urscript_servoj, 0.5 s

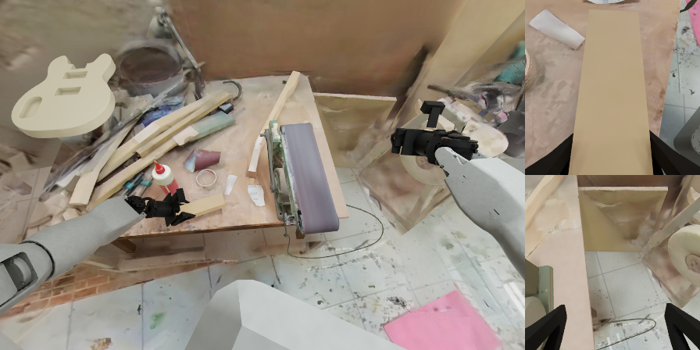R joints -44 -38 58 88 -73 -36 -27, 738 -111 394, 71 26 -65, 33 -94 -1, 78. L joints -12 52 -22 -64 27 -15 38, 394 491 66, 52 -52 -67, -71 -71 0, 52. Torso joints -96. Base. Head 24 58. Camera 128 78 968, 49 21 -85, 40 -92 0
servoj([-0.7648, -0.6632, 1.0167, 1.5440, -1.2689, -0.6221, -0.4677]) # right
rq_move(33) # right
servoj([-0.2048, 0.9078, -0.3917, -1.1104, 0.4757, -0.2552, 0.6576]) # left
rq_move(108) # left
set_torso([-0.096])
set_base([0.000, 0.000, 0.0000])
set_head([0.4221, 1.0085])

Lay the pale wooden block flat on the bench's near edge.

rq_move(29) # right
servoj([-0.1333, 0.8424, -0.4258, -0.9722, 0.4392, -0.3252, 0.6921]) # left
rq_move(223) # left
set_base([0.000, 0.000, -0.0005])
